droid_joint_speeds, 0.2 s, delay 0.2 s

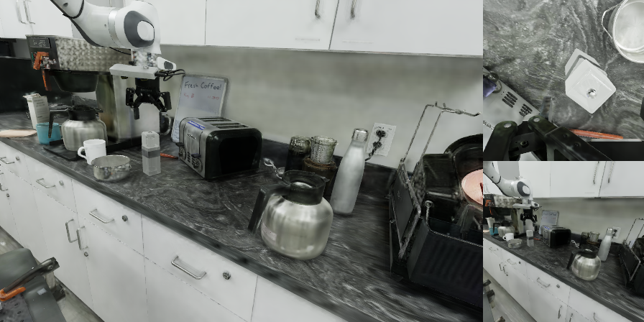R joints 23 14 4 -103 0 117 -5, 557 282 196, 0 0 -100, -50 87 0, 88. Camera 128 -471 379, 74 58 -35, 64 -76 9

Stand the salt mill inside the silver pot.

[-0.02, 0.00, 0.02, 0.00, 0.00, 0.00, 0.01, 0.00]
